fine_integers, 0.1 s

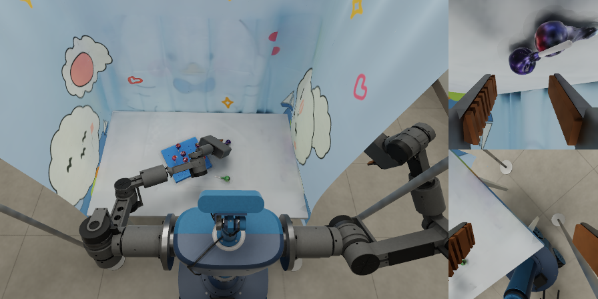R 300 -494 382, 30 1 -95, -67 -71 -22, 68. L 553 1 51, 61 -44 -66, 59 81 0, 36. Camera -174 26 1229, 50 -2 -86, 0 -100 2
29979,-49409,38156,-27601,11413,-4223,6800,55316,116,5053,7148,22007,-3234,3582

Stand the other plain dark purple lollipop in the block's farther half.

29985,-49404,38156,-27600,11411,-4224,6800,55802,-245,4477,7128,22003,-3254,3577
